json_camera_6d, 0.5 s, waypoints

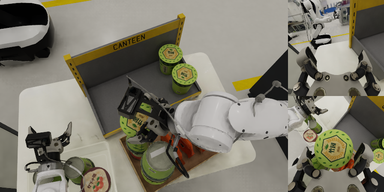R -18 66 573, -66 9 75, 38 -82 43, 126. L -339 100 748, -18 -89 43, 97 -9 23, 126. Camera 897, 0 -46 -89
{"right": {"position": [-0.018, 0.066, 0.573], "rotation": [-0.654, -0.562, -0.507, 0.377, -0.823, 0.425], "gripper": 0.126}, "left": {"position": [-0.339, 0.100, 0.748], "rotation": [0.169, -0.457, -0.873, 0.969, -0.088, 0.233], "gripper": 0.126}}

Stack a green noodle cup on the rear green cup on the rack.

{"right": {"position": [-0.022, 0.068, 0.579], "rotation": [-0.649, -0.566, -0.508, 0.381, -0.820, 0.427], "gripper": 0.126}, "left": {"position": [-0.339, 0.100, 0.748], "rotation": [0.169, -0.457, -0.873, 0.969, -0.088, 0.233], "gripper": 0.126}}
